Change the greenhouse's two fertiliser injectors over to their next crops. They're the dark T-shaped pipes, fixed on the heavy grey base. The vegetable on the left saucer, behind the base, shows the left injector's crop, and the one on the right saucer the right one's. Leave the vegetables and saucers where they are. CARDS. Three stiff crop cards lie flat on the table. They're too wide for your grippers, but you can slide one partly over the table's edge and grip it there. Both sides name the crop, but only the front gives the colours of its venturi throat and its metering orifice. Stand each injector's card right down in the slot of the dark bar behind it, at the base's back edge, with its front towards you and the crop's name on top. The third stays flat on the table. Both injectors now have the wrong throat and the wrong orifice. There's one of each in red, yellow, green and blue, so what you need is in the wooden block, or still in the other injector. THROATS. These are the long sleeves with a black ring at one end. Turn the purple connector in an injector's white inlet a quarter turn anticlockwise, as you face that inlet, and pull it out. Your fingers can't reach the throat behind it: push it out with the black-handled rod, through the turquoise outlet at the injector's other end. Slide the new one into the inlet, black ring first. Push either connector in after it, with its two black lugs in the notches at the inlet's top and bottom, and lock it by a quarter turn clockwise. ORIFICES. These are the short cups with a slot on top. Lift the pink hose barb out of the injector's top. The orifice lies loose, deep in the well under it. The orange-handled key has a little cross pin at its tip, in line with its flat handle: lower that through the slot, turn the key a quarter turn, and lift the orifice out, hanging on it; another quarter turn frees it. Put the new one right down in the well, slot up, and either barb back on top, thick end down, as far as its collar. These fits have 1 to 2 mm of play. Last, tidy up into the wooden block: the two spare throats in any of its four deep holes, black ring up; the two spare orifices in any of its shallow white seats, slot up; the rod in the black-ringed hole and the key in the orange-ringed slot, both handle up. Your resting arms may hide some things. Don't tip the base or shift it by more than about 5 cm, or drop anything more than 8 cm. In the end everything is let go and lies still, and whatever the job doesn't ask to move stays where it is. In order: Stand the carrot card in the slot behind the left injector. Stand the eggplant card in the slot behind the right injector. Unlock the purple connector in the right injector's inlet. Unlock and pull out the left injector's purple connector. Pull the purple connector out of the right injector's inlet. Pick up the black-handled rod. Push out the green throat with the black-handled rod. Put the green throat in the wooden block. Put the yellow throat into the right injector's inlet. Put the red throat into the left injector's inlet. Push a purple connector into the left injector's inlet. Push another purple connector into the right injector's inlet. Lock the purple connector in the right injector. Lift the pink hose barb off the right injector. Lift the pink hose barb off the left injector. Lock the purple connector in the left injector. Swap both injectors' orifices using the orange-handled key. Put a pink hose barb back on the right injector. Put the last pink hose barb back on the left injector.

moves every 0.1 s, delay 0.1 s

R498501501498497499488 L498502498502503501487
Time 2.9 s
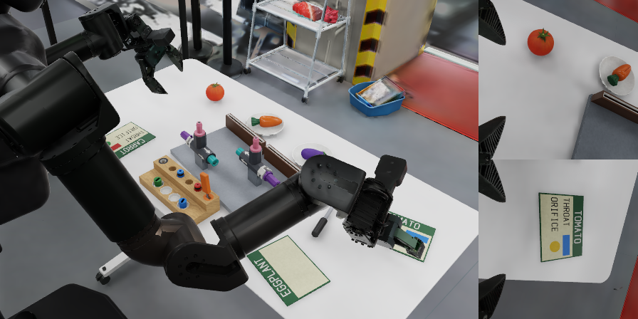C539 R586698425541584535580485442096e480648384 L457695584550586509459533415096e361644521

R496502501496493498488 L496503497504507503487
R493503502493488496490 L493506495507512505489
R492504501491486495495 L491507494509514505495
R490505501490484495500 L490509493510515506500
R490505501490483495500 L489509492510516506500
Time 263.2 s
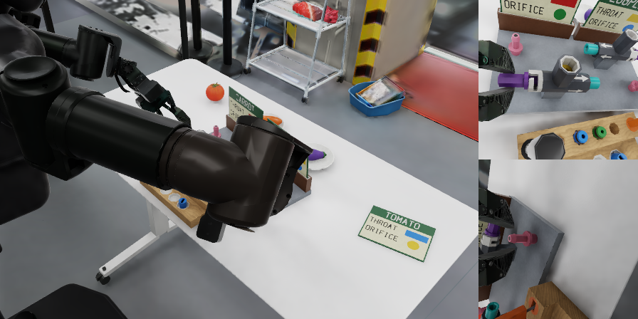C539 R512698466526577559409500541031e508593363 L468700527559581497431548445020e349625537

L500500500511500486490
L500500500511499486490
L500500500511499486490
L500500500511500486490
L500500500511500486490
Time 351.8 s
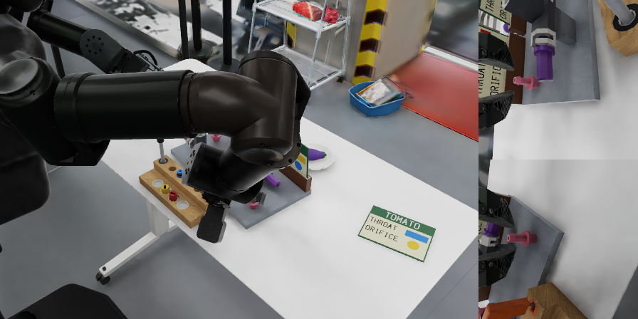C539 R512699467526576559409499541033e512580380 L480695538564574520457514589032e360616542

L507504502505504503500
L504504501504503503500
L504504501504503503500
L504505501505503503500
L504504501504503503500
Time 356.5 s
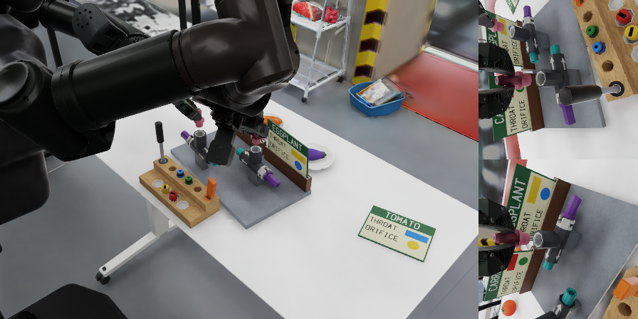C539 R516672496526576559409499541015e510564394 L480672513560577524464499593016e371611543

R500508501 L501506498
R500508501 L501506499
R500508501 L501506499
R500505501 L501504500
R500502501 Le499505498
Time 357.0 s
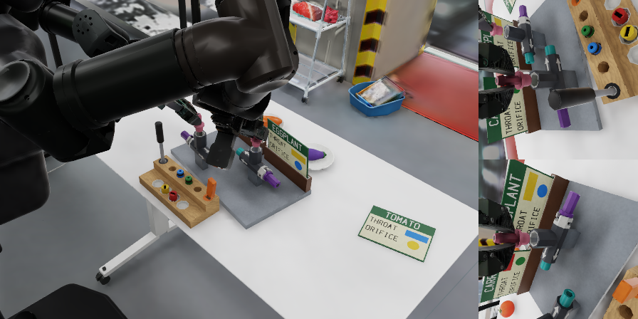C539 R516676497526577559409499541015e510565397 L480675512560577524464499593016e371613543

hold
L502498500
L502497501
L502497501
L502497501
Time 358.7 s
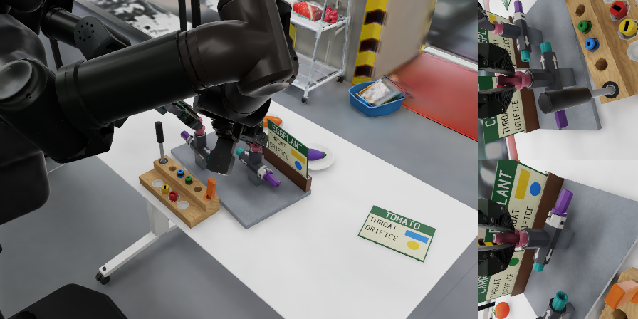C539 R516680496526577558409499541015e511568399 L481678512559576526463497593016e372616541

R500507499 L499510500
R500505499 L499506500
R500502499 L499503500
hold
hold
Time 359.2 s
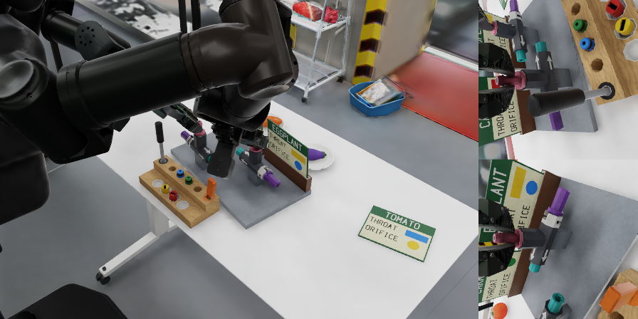C539 R516682496526577559409499541015e511569400 L480681512559576526463497593016e372617541

hold
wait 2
R500500500499500499518 L500500500501500501517
R500500500499500499518 L500500500501500501517
R500500500500500500515 L500500500500501500514
R501500500500500500506 L500500500500501500506
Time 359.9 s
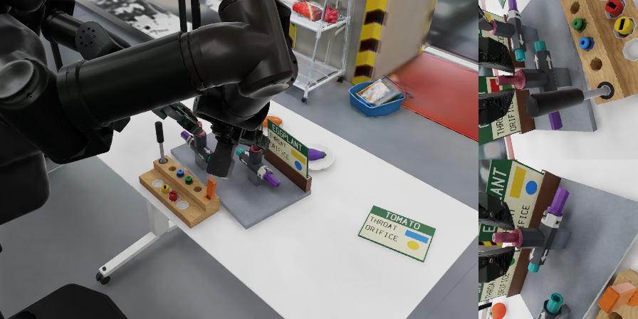C539 R516682496526577558409500541030e511569400 L481681512559576526464497593029e372617541

hold
hold
hold
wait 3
R497492494 L494491497
R494484488 L487483494
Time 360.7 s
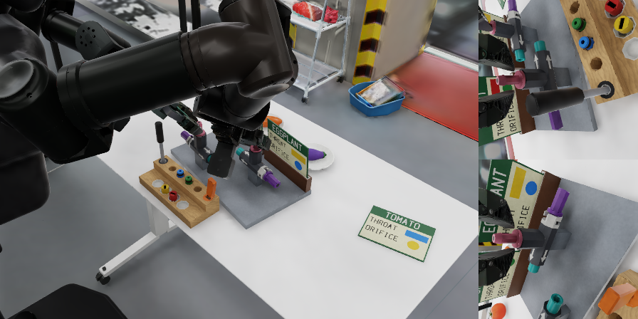C539 R516682496526577558409500541031e511568399 L480681512559577526464496593031e371616541

R495476482500500500540 L483474495500500499540
R498471479501500500540 L480470497500500499540
R502469478501500500540 L478468502500500499540
R505469477501501500537 L478469506500500499538
R506469478501501500526 L478468508501499499526
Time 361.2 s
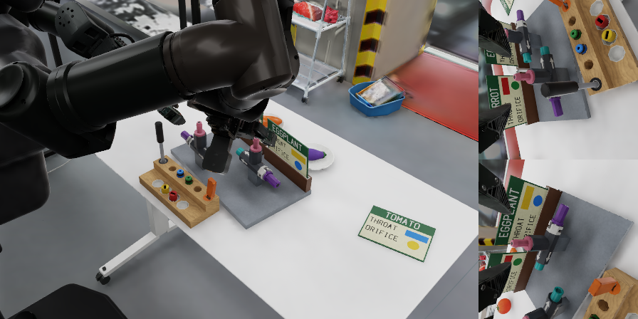C539 R514670486526578558408501540075e509561385 L469668510559577525464497593075e364611544

R506469478501500500515 L478468508501499499516
R505473482501500500506 L482473506500500499506
R505477486 L485478506
R502488493 L493487504
R500495499 L499494503
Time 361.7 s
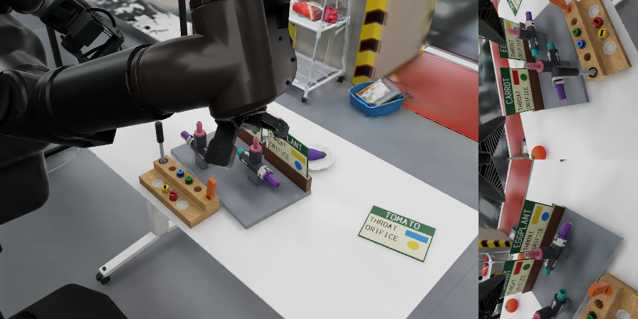C539 R517657476526577558409501540097e504557369 L460656512559577526464497593096e354604546

R498500499
hold
hold
hold
hold
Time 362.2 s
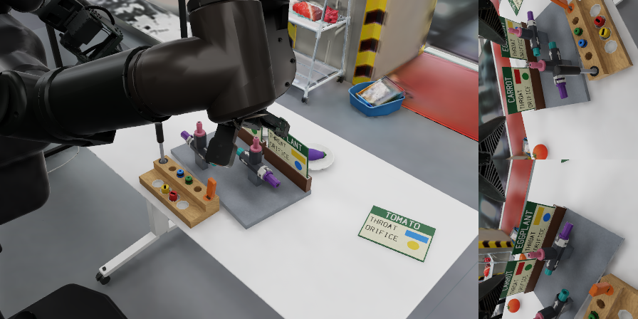C539 R517657476526577558409500541097e504557368 L459655513559577526464497593096e354603546

hold
hold
hold
hold
hold
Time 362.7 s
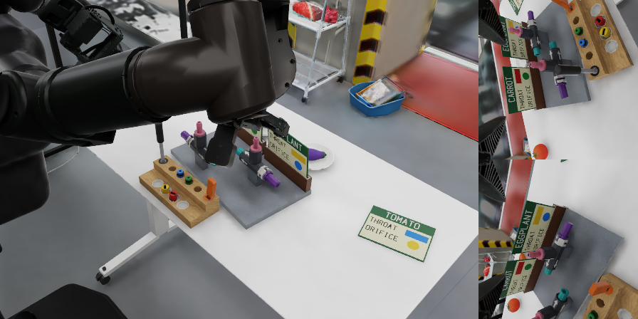C539 R517657476526577558409500541097e504557368 L459655513559576526463497593096e354603546

hold
hold
hold
hold
hold
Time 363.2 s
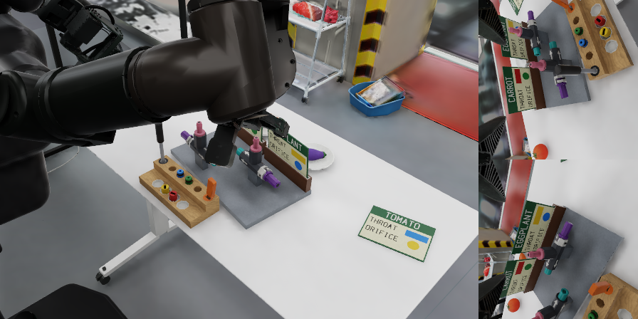C539 R517657476526577558409500541097e504557368 L459655513559576526463497593096e354603546

done
